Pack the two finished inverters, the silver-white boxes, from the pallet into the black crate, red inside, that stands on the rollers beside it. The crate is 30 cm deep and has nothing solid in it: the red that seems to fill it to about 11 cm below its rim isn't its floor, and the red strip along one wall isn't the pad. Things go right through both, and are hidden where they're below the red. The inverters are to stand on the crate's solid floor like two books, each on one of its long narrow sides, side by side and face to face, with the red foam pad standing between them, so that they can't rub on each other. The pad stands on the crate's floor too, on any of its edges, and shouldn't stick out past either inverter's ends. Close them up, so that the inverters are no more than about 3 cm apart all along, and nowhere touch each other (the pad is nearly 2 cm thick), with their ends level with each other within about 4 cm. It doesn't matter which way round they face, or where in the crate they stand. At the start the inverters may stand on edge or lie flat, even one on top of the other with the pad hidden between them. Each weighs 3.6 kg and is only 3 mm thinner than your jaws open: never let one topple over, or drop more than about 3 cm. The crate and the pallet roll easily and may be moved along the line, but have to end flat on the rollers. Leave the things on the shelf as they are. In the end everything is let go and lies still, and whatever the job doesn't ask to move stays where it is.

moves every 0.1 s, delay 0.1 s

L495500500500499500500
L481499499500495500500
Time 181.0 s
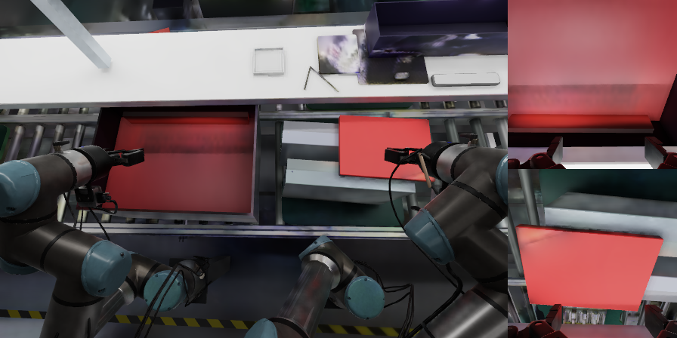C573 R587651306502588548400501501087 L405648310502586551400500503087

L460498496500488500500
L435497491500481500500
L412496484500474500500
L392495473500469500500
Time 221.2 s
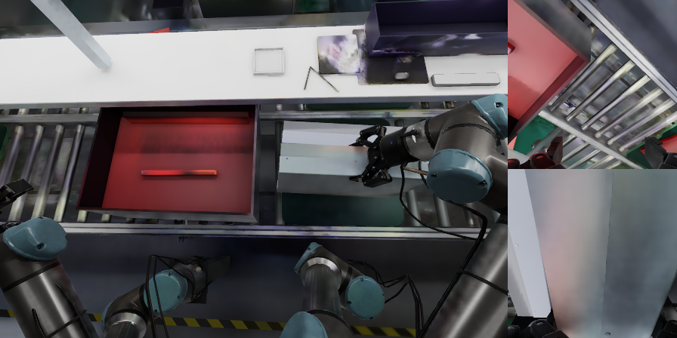C573 R554662301450587502494499400086 L336646279467586539424500435087

R494473502
R494472501
R494472501
R494472501
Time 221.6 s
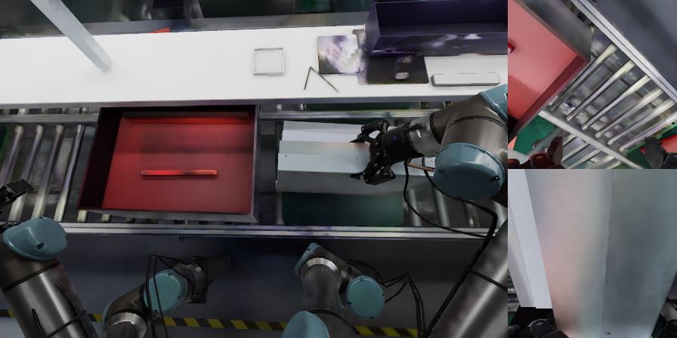C573 R553657302450587502495499400086 L336646279467586539424500435087

R494472501501499500490
R494473502
R494473502
R494473502
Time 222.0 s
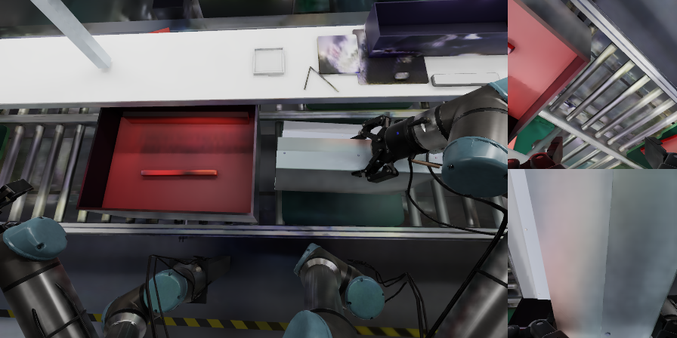C573 R552651302450587501495499400086 L336646279467586539424500435087

R494473501
R494472501
R494472501
R494472501501499500490
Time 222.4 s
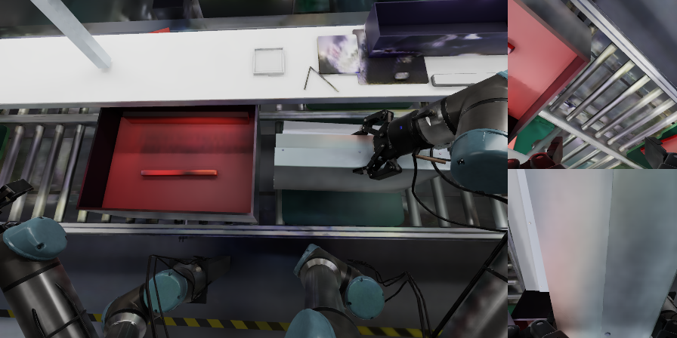C573 R551645302450587501496499400086 L336646279467586539424500435087

R494472501
R494473501
R494473501
R494473501
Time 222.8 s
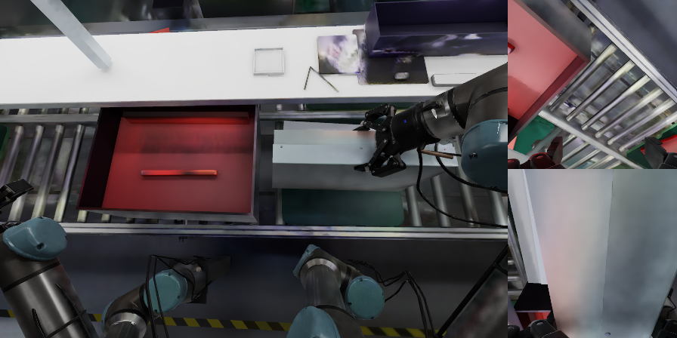C573 R549639302450587501497499400086 L336646279467586539424500435087

R494473501
R494473501501499500490
R493473501
R493473501
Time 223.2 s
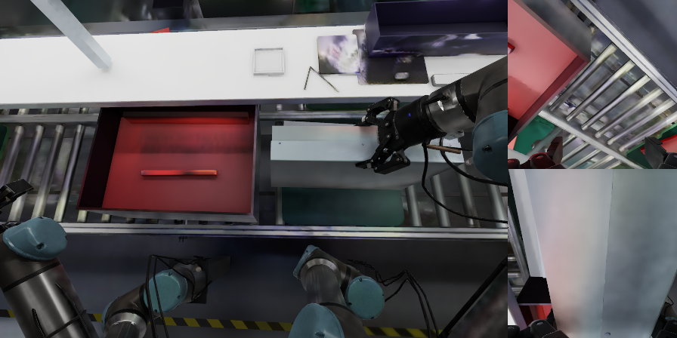C573 R548633302450587500497499400086 L336646279467586539424500435087

R493472501
R494472501
R494472501
R495479501
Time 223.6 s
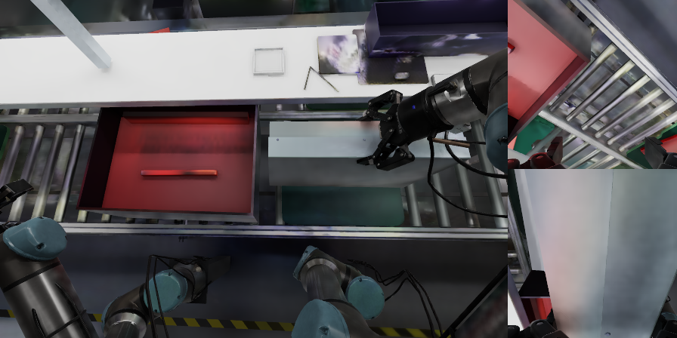C573 R547626302450587500498498400086 L336646279467586539424500435087

R496485501
R497490501
R498494500
R498495500
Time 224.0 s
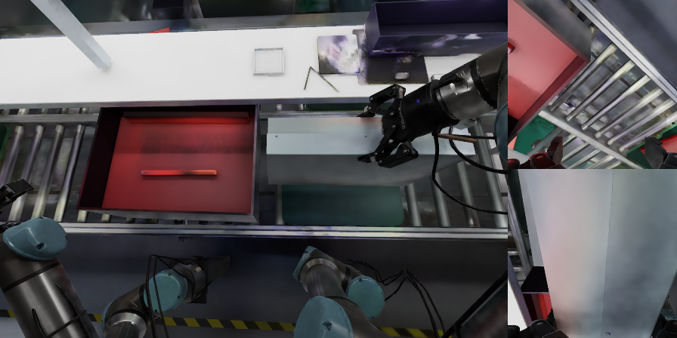C573 R546624302450587500498498400086 L336646279467586539424500435087

R499496500
R499497501
R499497501
R499497501
R499497501
R499497501
R499497501
R499497501
R499497501
R499498501
R499498501
R493498502
R487498503
R481498504
R477498505
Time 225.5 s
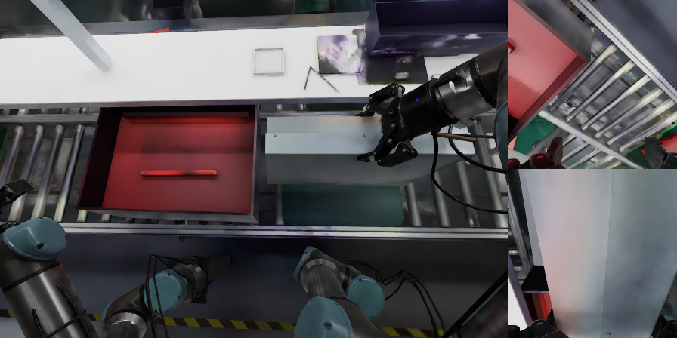C573 R545623302450587500498498400086 L336646279467586539424500435087

R475498505
R475497505
R474497505
R476498505
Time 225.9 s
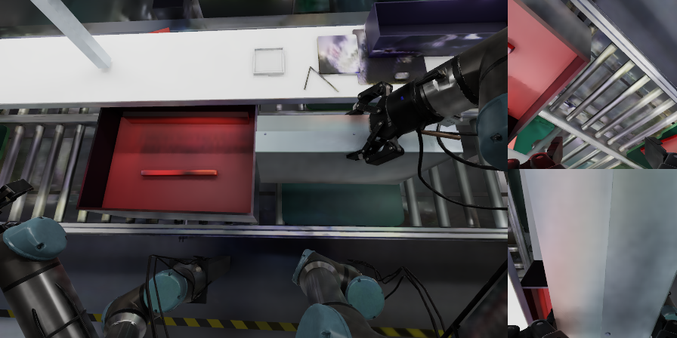C573 R540623303450587500498498400086 L336646279467586539424500435087

R476498505
R476498506
R475498506
R475498506
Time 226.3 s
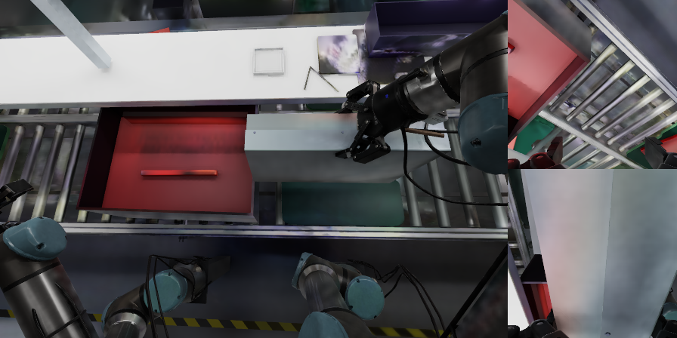C573 R534623305451587500498499400086 L336646279467586539424500435087

R474498506
R474498506
R474498506
R476498505
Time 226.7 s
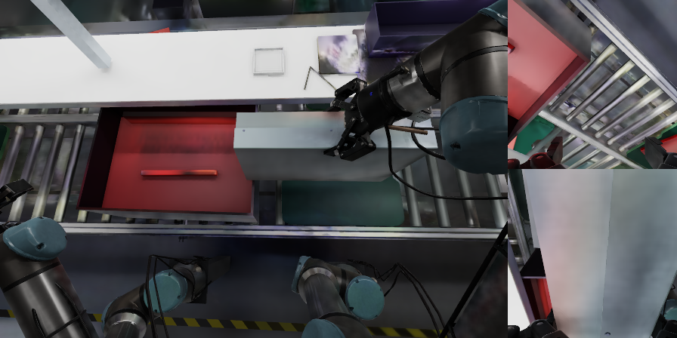C573 R528623306451587500498498400086 L336646279467586539424500435087

R476498505
R476497505
R475497506
R474497506
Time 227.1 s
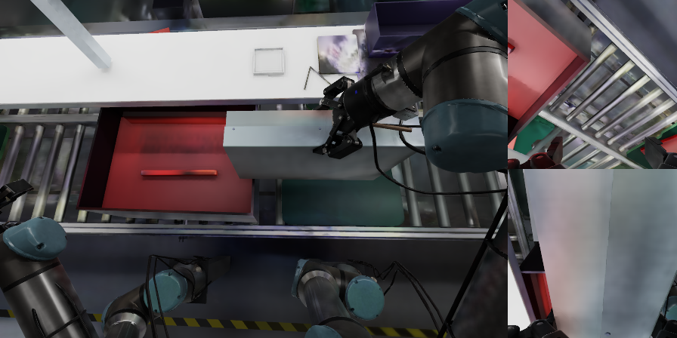C573 R522623307451587500498498400086 L336646279467586539424500435087

R474497506
R474497506
R474497506
R475497505
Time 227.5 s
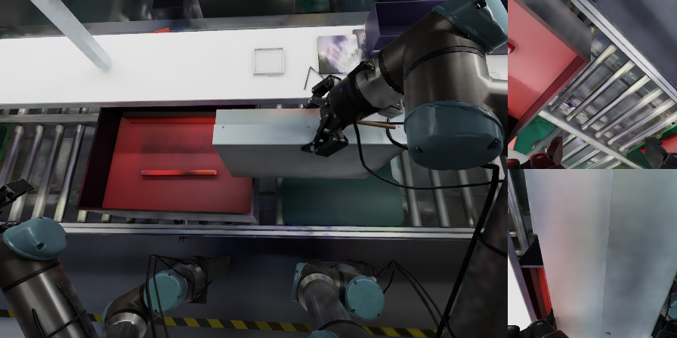C573 R517624308451587500498498400086 L336646279467586539424500435087

R475497505
R475496505
R475496506
R475496506
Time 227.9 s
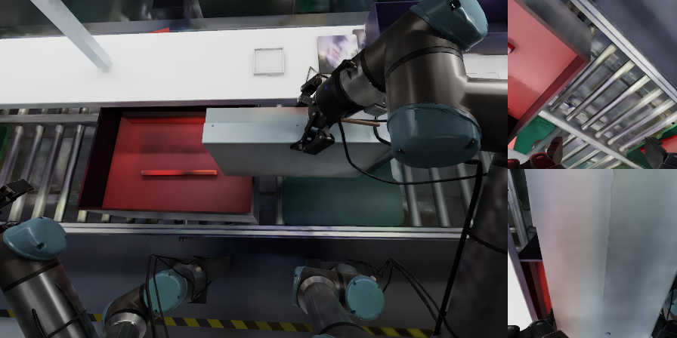C573 R512624309451587499498498400086 L336646279467586539424500435087

R474495506
R474495506
R474495506
R475495505
